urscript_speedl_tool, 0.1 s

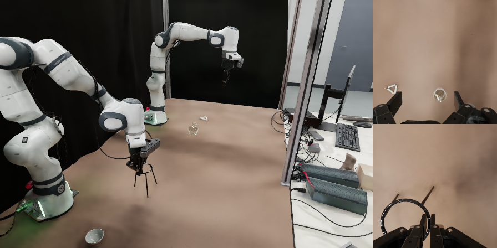R -220 639 901, 0 100 0, -47 0 -88, 9. L 259 375 1523, -4 100 7, -29 5 -95, 87. Camera 767, 0 40 92, 100 0 0

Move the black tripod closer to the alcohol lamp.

speedl(in_tool([-0.004, -0.012, -0.091, 0.00, 0.00, 0.00]), a=5) # right
rq_move(255) # right
speedl(in_tool([0.000, 0.000, 0.000, 0.00, 0.00, 0.00]), a=5) # left
rq_move(1) # left
